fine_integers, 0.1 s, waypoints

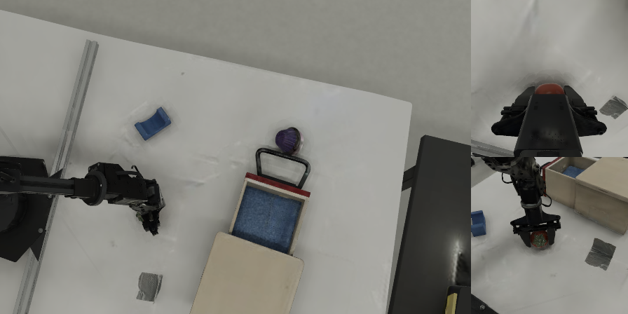R 253 53 22, 0 -10 -99, 60 -80 8, 38. Camera 427 -8 1030, -4 19 -98, 97 24 0
25282,5340,2170,28868,9638,-461,3849

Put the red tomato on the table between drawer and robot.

25304,5339,2140,28873,9621,-441,5160
